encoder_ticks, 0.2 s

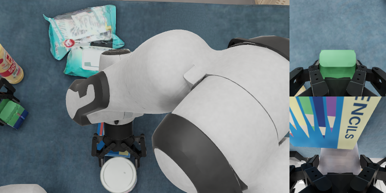R joints 30 15 14 -147 31 122 -27, 139 21 59, -71 0 -70, 0 -100 0, 83. L joints 12 2 13 -158 -22 140 116, 289 347 61, -18 -33 -93, -89 46 0, 58. Camera 21 -49 1027, 31 0 -95, 1 -100 0
2385,2222,2202,372,2403,3441,1736,83,2180,2072,2194,247,1801,3646,3369,58

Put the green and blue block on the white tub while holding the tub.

2386,2217,2205,369,2402,3439,1736,43,2180,2071,2194,247,1801,3646,3369,18
